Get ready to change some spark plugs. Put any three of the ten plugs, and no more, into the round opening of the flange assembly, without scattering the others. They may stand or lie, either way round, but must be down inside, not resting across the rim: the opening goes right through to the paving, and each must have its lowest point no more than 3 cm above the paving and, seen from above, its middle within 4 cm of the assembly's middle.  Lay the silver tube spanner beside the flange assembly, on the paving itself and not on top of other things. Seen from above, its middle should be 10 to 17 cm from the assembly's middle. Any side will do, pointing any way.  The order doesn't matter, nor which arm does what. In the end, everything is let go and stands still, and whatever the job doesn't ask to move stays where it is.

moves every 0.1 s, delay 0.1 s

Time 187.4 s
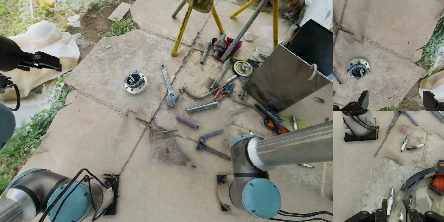C566 R686663265446584508514500599028 L413597328499590544400500499088

R522555486503516518500
R502553495503511516500
R492542500503506512500
R488533502502503509500
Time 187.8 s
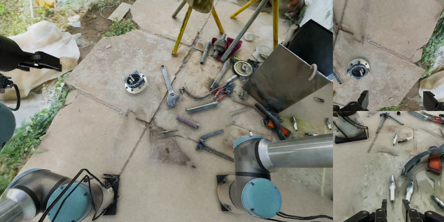C566 R691677262435574519528500596028 L413597328499590544400500499088

R490521502502502506500
R493513501501501503500
R496507501
R498504500
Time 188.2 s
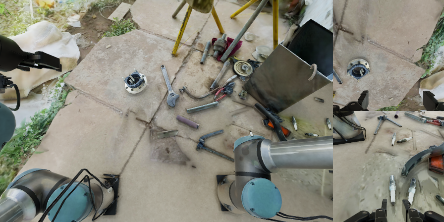C566 R689681263433571520529500596028 L413597328499590544400500499088

R499502500
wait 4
R496505501
R492509503
R484518505
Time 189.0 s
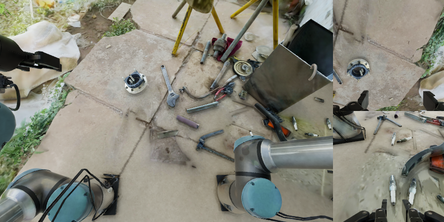C566 R688683263432571521529500596028 L413597328499590544400500499088

R478525507500501500500
R475528508
R474528508
R477524507
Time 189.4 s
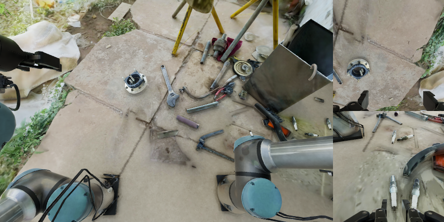C566 R683688264432571521530500595028 L413597328499590544400500499088

R481519506
R485514505
R489510504
R493506503
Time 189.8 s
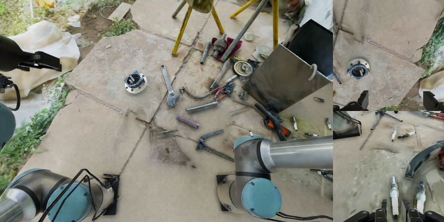C566 R678693266432571521530500595028 L413597328499590544400500499088

R496503502
R498501501
hold
hold
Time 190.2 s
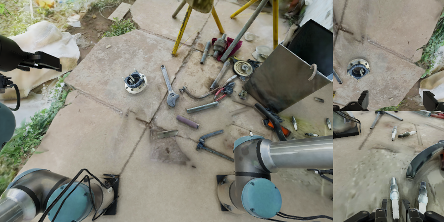C566 R677694266433571521530500595028 L413597328499590544400500499088

hold
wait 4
R501500500500500500472
R501500500500500500472
R501499500500500500472
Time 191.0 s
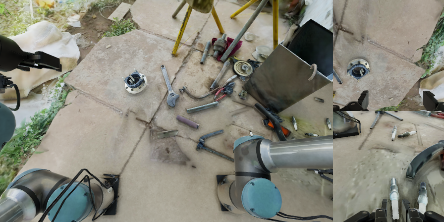C566 R677694266433571521530500595028 L413597328499590544400500499088

hold
R500500500500500500483
R500500500500500500486
R498493499499500497486
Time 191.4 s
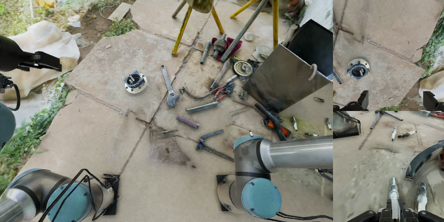C566 R678694266433571521530500595013 L413597328499590544400500499088

R497486499498500494486
R493469498496500487490
R489455498494500481490
R477438501492496473490
R467426505491493468490
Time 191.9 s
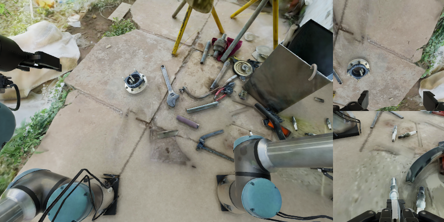C566 R676685266442579518530500595013 L413597328499590544400500499088

R450425513492485467490
R436427521494478467490
R421441531496471472490
R412453538498465477490
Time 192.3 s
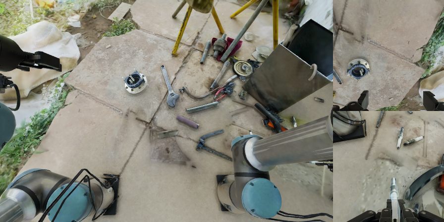C566 R664667269464593507517500599013 L413597328499590544400500499088

R405464543500461482490
R402472545501459485490
R399477547502458488490
R398480548503457489490
